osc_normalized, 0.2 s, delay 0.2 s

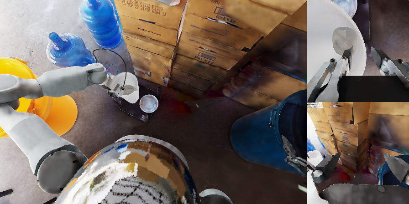R 294 -452 720, 88 37 -28, 38 -92 -2, 92. L 383 303 268, 0 -17 -98, -95 30 -6, 42. Camera 132 -2 1228, 27 7 -96, 27 -96 0

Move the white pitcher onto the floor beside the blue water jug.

[0.000, 0.000, 0.000, 0.000, 0.000, 0.000, -1.00, 0.004, -0.007, 0.001, -0.008, -0.017, 0.000, 1.00]
